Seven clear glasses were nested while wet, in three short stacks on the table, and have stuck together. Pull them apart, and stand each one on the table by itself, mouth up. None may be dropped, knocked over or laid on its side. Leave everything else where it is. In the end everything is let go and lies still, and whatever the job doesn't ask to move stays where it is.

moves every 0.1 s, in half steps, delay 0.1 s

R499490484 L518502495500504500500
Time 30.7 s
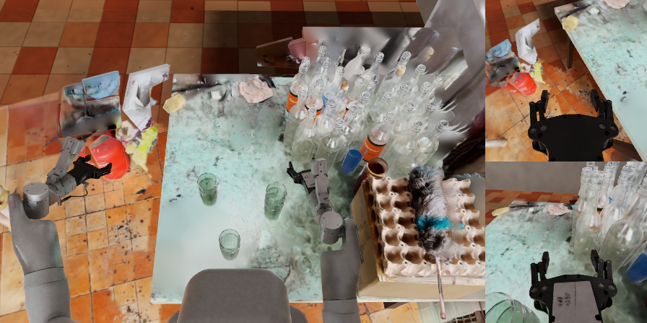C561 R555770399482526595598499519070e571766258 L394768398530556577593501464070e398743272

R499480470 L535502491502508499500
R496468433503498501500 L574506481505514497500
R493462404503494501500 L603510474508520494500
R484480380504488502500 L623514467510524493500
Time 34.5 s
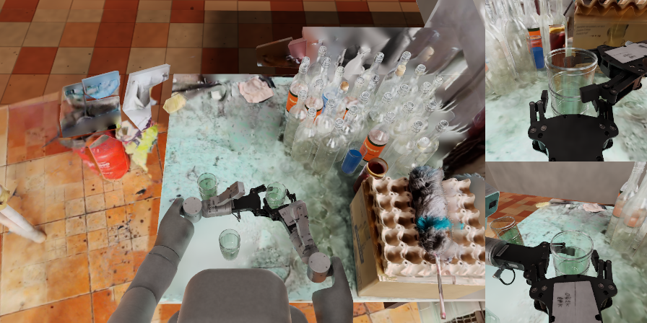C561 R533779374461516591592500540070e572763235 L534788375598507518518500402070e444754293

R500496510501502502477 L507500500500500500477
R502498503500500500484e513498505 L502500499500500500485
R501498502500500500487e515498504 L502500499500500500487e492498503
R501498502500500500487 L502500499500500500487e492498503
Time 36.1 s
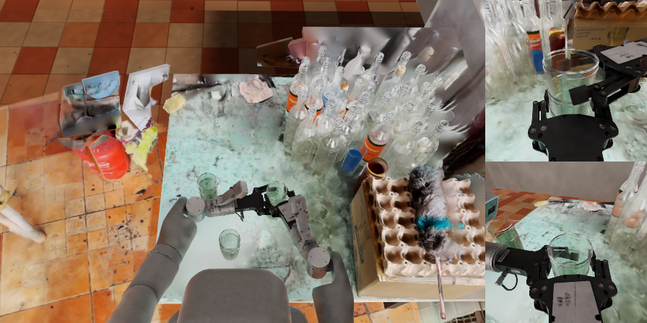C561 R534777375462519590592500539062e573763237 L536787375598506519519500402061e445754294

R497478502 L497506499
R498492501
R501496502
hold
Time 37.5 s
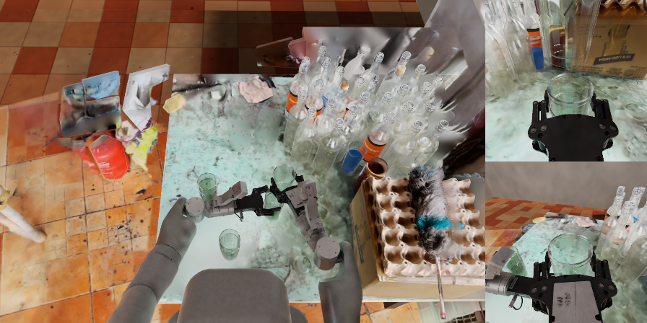C561 R539753377467515593594500534062e573764240 L536788375598507519519500402061e445754294

R592556518498526501490
R582600514496528501490
R568616512496528501490
R553630507494524502490e490500492
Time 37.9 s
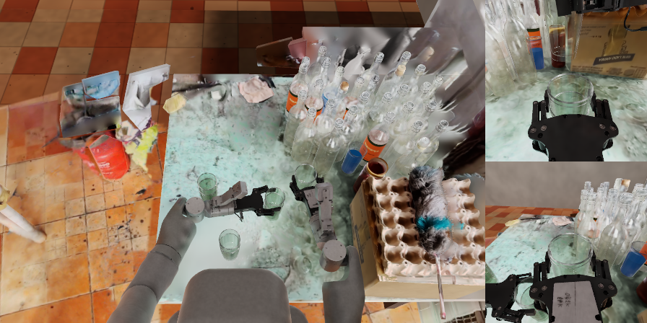C561 R556763381484513598599500516062e571764238 L536788375598507519519500402061e445754294

R548632506496522501490e498500504
R534626504494516499490
R524616503494512499490
R511586502497508499490
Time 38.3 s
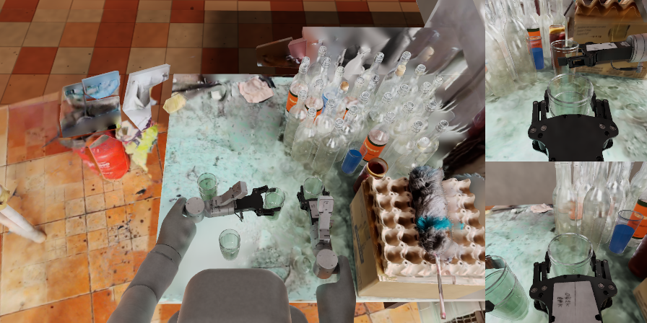C561 R565786383499515599600500501062e569765239 L536788375598507519519500402061e445754294

R504566499
R499542498e520500511
R499530498e526498509
R497516499499498498514
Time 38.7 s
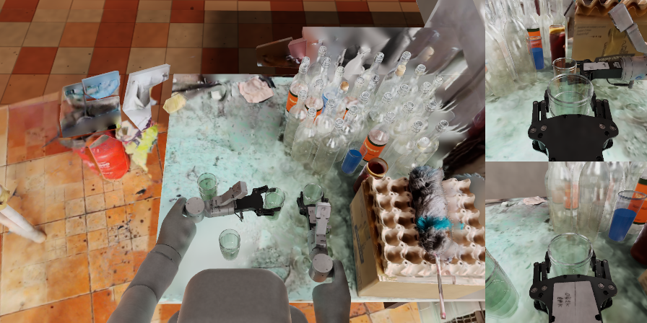C561 R566797383502515599600500498062e569765241 L536788375598507519519500402061e445754294

R499510498497500499510
R499506498498500501508
R499508498
R501510497
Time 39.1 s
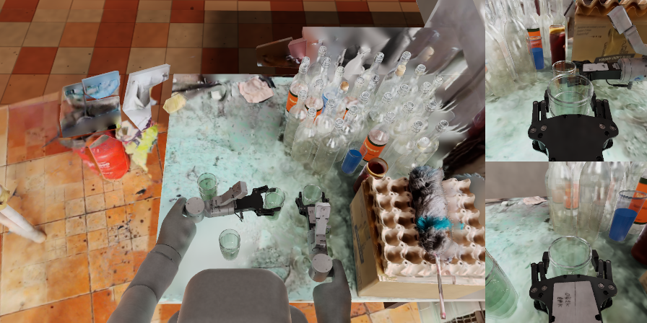C561 R566797384502515599600500498069e570765242 L536788375598507519519500402061e445754294

R499510496
R498508497
R499506498
R499504498
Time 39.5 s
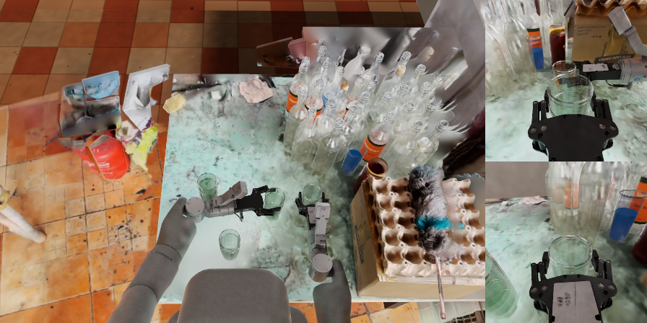C561 R566798384502515599600500498070e570765242 L536788375598507519519500402061e445754294

hold
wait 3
R499500481
R500500461
R497504432
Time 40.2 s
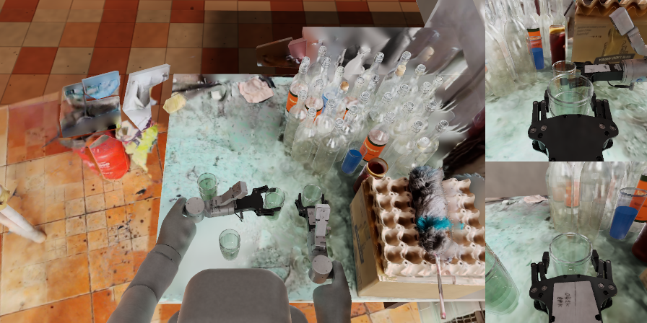C561 R566798381501516599600501499070e571764240 L536788375598507519519500402061e445754294

R495504414499498498500
R467516412499482498500e533470431
R437522417499466498500e545470448
R410528442499456498500
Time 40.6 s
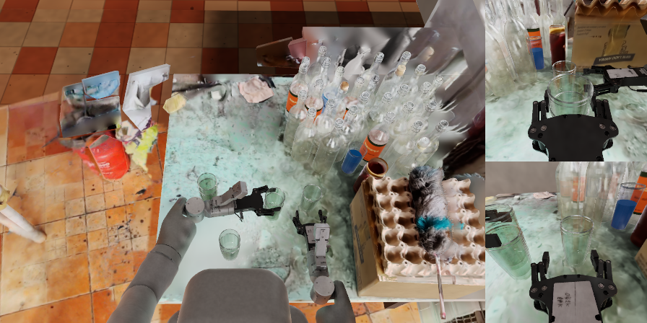C561 R561800366493515599600500507070e574760228 L536788375598507519519500402061e445754294

R400530466500454500500
R411524505500462500500
R424516534500472500500
R448502555502486499500
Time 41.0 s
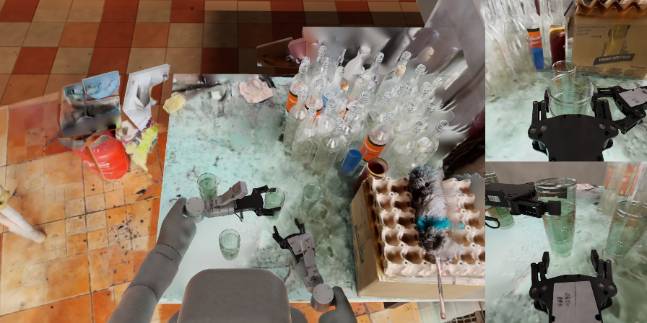C561 R542806361465516592593500536070e579760230 L536788375598507519519500402061e445754294

R468496563
R478494556
R480494550
R485496539
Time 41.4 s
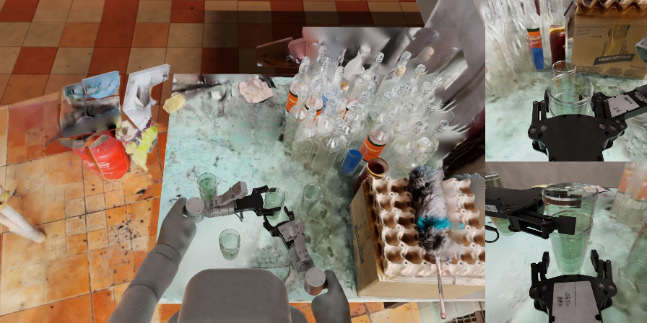C561 R535806371461516590592500540070e577763240 L536788375598507519519500402061e445754294

R490494531
R496496519501502502474
R500498510501502502474
R501498504500500500483
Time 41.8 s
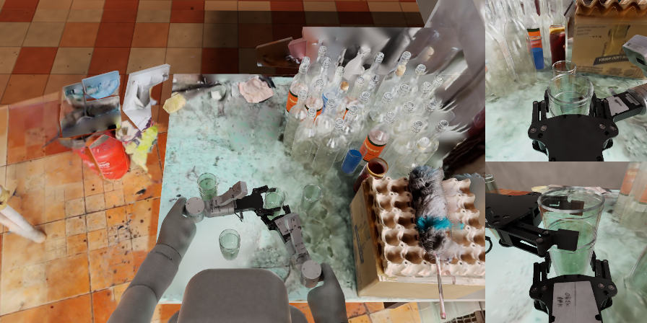C561 R533806375461516591592500540060e575764244 L536788375598507519519500402061e445754294

R499498503500500500487
R499498503500500500487
R501498502502500499487
hold
L500496500
L500490500
L502484499
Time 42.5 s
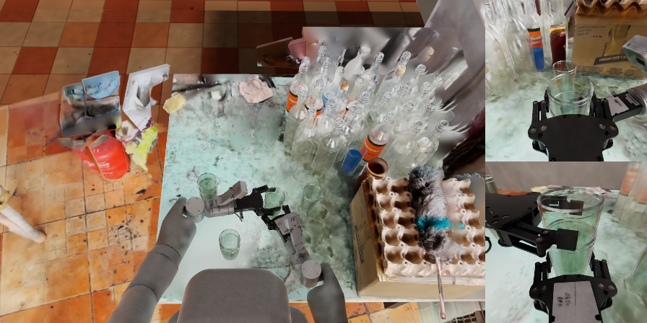C561 R533806376461516591592500540058e575764244 L535788375598507519519500402061e444754294

L502480499
L503476498
R503504501 L505470497
R503506501 L505474497e485496503
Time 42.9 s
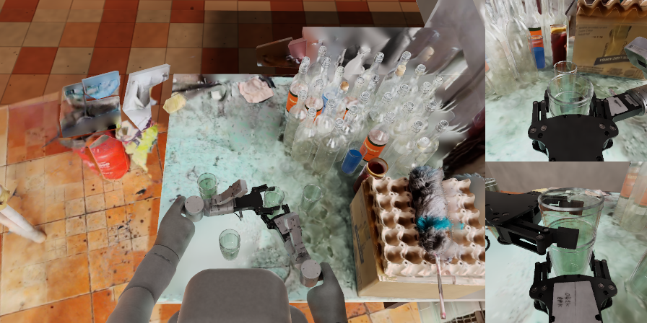C561 R532804376460514591592500540058e575764244 L535787375598509520520499402061e443754293

R503510498 L507480496e490494507
R505512497 L507484496
R505512497 L508482497
R505512497 L508482497
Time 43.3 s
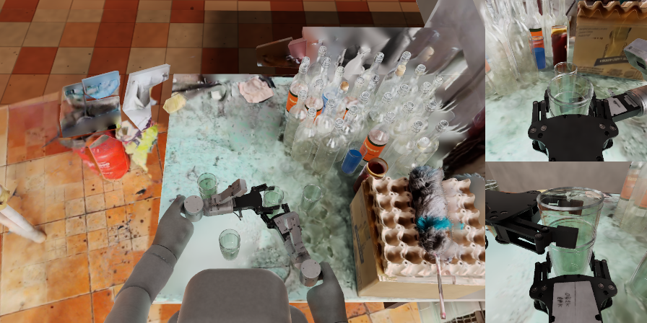C561 R532804376460514591592499540058e575764244 L534786375598509520520499402061e441754293

R505512497 L508484497
R503506498 L506490498
L498504501
L498506501
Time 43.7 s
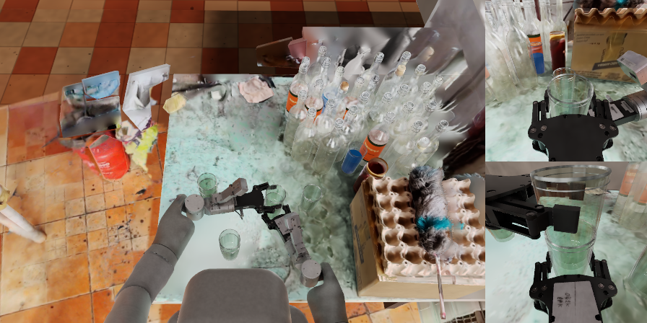C561 R533806376461516591592500539058e575764244 L536783375598506519519500402061e441754293

L498506501
L498504501
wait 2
L498484501
L498464501
L500432500
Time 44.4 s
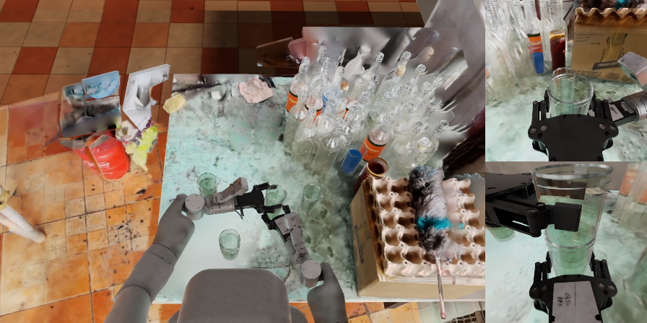C561 R533806376461516591592500539058e575764244 L536781375598507519519499402061e440754293

L497412499
L493412512502494499490
L488424525502490499490
L482458551502476499490
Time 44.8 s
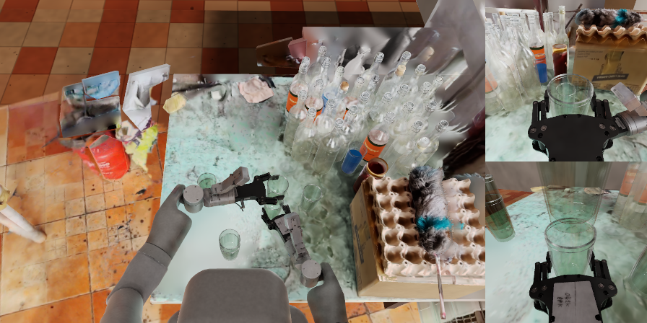C561 R533806376461516591592500539058e575764244 L536766376597508521521499402061e436754292

L474484576502464499490
L473528581500456500490
L476556579499454498490
L477588569497454499490
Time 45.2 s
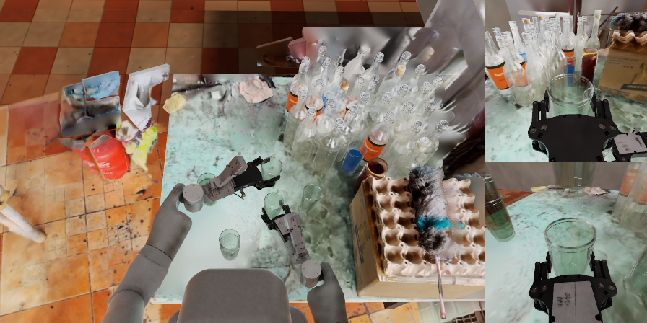C561 R533806376461516591592500539058e575764244 L531765392588507546546501411061e438755290

L477606566497454499490
L482612548497464499490
L486612536497474499490e548486525
L490588524497486499490e537480533
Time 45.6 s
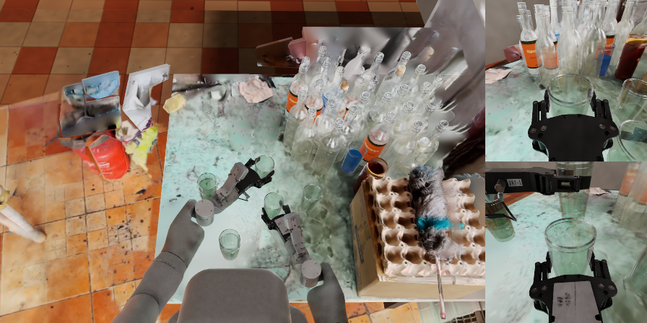C561 R533806376461516591592500539058e575764244 L526786404571506570570500428061e447757289

L496564512
L501536504
L499524503
R500500500500500500514 L499510503500498500514
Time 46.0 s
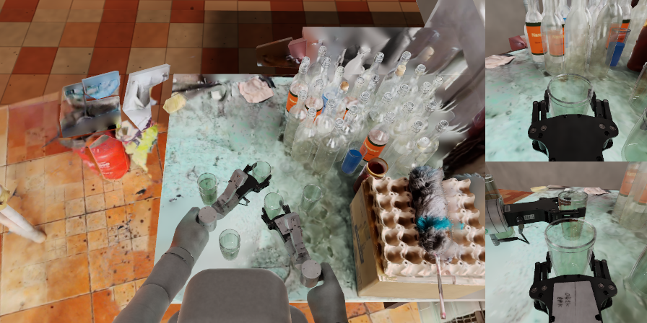C561 R533806376461516591592500539058e575764244 L525798406569507572572500431061e453753295

R500502500500500500513 L499502503500498500510
R500502500500500500511 L500502500500500500508
hold
hold
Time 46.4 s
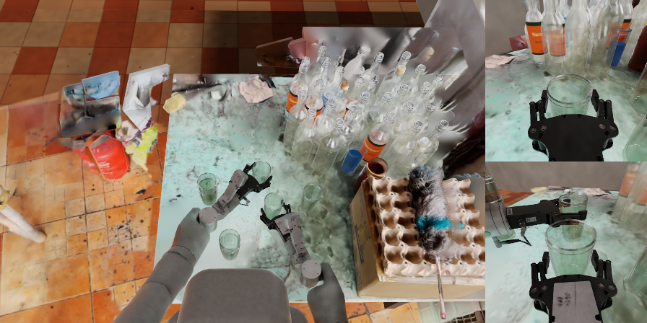C561 R533805376461515591592500539069e575764244 L526798406568507573573500432070e454753295

hold
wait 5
R508500483 L487500487
R515498465 L476500475
R523498441 L459506458
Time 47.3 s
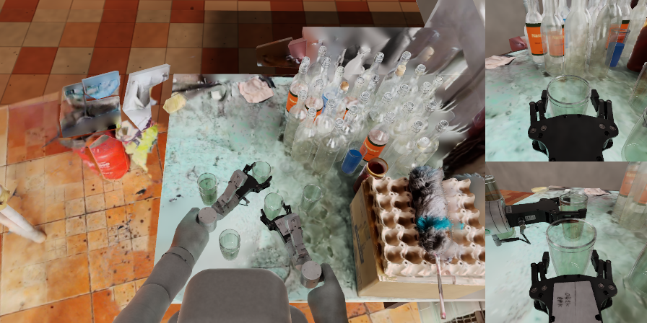C561 R534805374461515591592500540070e576764242 L525797405569507572573500431070e452754293

R527496429 L452506448
R506468423497498499500 L464476454
R486438425497494499500 L481444465500502500500
R458416456501490502500 L479404466502506499500e423504458
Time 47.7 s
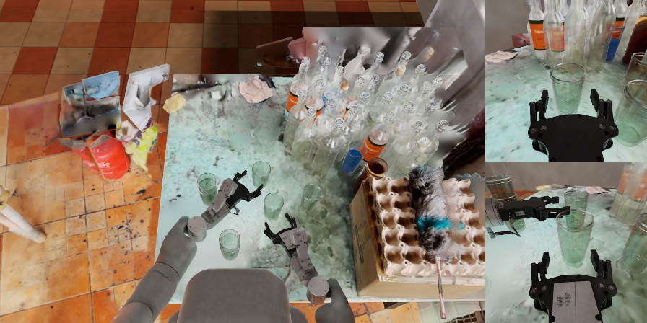C561 R535801361459516590591500541070e580760231 L517795397569508572572500431070e440759282

R443416480500490500500 L465392459500506500500e413498457
R422424524503486501500 L443402452501508502500
R407438551503482501500 L429416449500506500500
R399470576503478501500 L399454458499504503500
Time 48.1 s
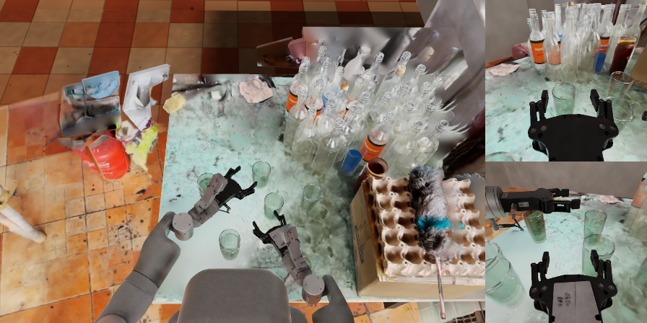C561 R523787360452517586587500549070e581759230 L509775389572508569569499428070e425759274

R395498584503474501500 L387478458
R403534563502472499500 L375508466498502504500
R409550545503472501500 L377522468496502505500
R431578523500476500500 L382542472494504509500
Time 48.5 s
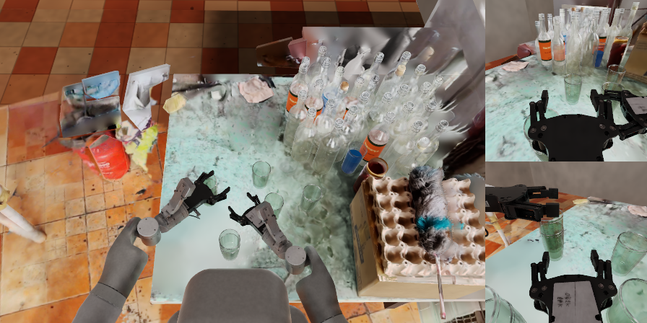C561 R503789373436516575576500565070e575765250 L487771382574509567567500426070e410754265

R449590513500480500500 L389556472492506510500
R472574505499486498500 L409570477493506507500
R483550504499492498500 L428574483495506503500
R492520503 L454560490
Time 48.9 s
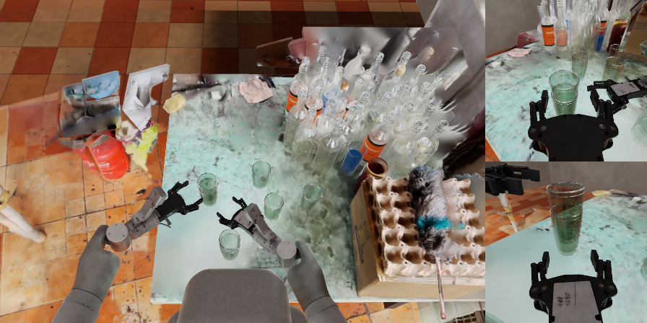C561 R494804375427515567568500574070e571766261 L468781377577514562563501422070e402749261

R496508501 L471542496497502502500
L491518497
L497506499e508506497
Le507506496
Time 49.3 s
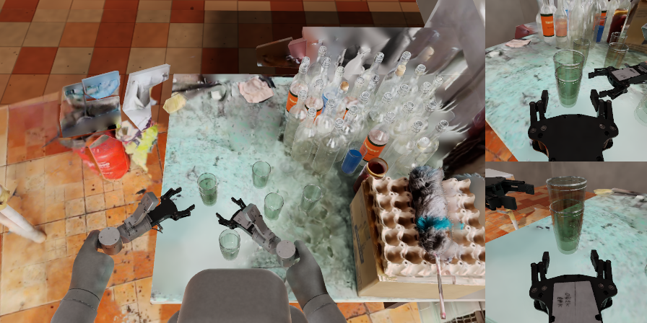C561 R493805375427516566567500574070e570766263 L463788376578516561562500421070e402749262

hold
hold
hold
R486500512 L517502510
R471500525 L532500522
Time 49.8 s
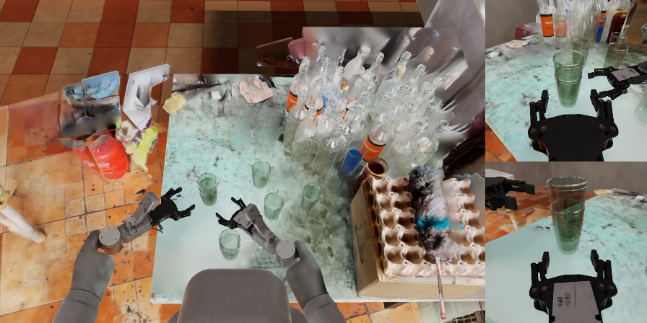C561 R492806375427516566567500574070e569766264 L463788376578516561562500421070e403750262

R452496543 L553496539
R442494554 L564496548
R446494549 L560494546
R458494541e479484555 L549494540
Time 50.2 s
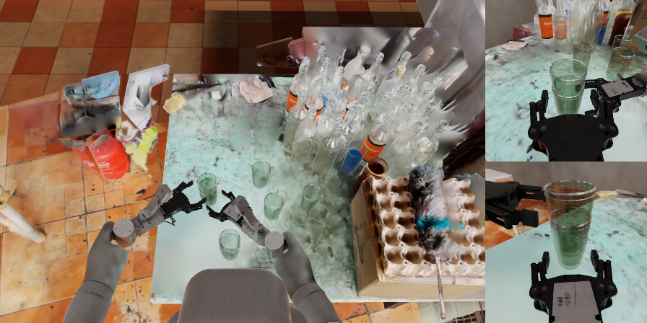C561 R483805383426516566567500575070e562765272 L473788383578516561562500421070e408752268

R471500529e493486546 L535498530
R477500523 L527498523
R489502512499500498474 L513500513500500500478
R496500505498500501474 L504500507500500500478
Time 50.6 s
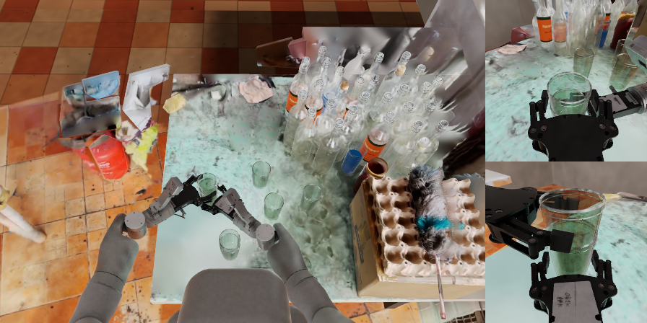C561 R477805388426516566567500575066e559762280 L480788388578516561562500421066e413754273

R501500502500500500483 L501500502500500500484
R500502500500500500487e509498506 L500500500501500502486
R500502500500500500487 L500502500501500502486
R500502500500500500487 L500502500500500500486
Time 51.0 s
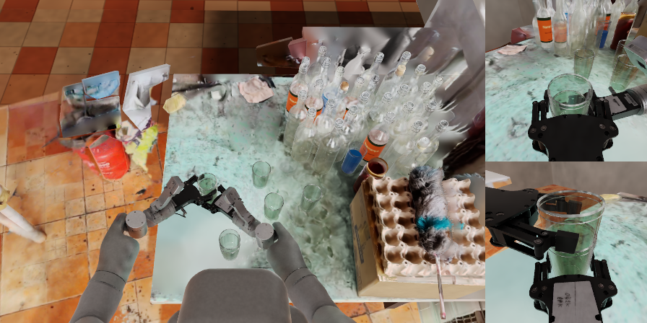C561 R477805389426515566567500574058e559762281 L480788389578516561562500421062e413754274

hold
L500496500
L500490500
L500484500
L500478500
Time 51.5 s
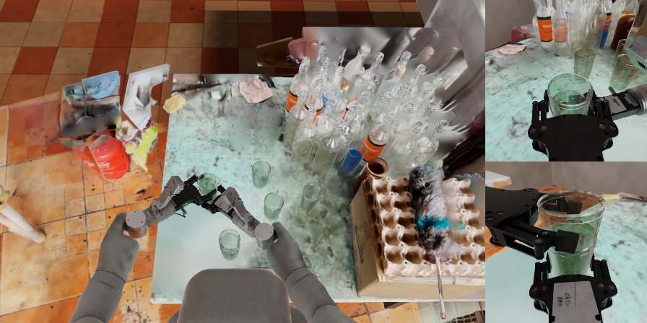C561 R477805389426515566567500575058e559762281 L480788389578517561562500421062e413754273

L503472501
L503466501
R504502502 L504470502
R506506501 L506474501505500497490
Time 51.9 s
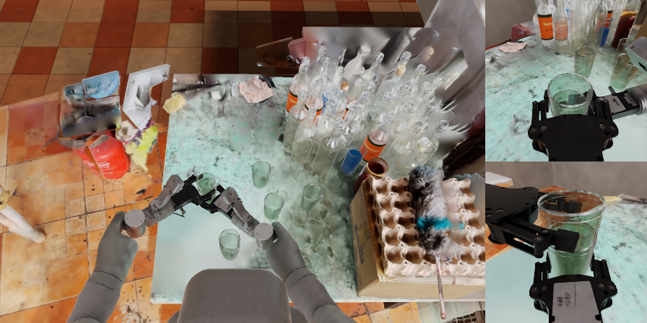C561 R476804388426514566566500575058e559762282 L479787388577519561562499422062e412753273

R507508500 L508476502504502495490
R507508500 L508478502504502495490
R506508501 L507478503504502495490
R506508501 L508478502
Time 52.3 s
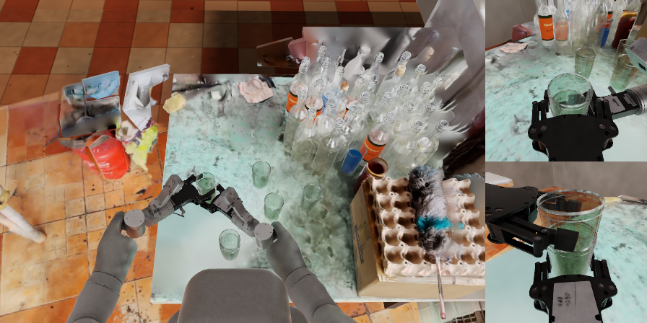C561 R476804388426514566566500575058e560762282 L479786388577519561562500422062e411753273

R506508501 L507480503
R504506499 L506488501
L497508499
L496508501
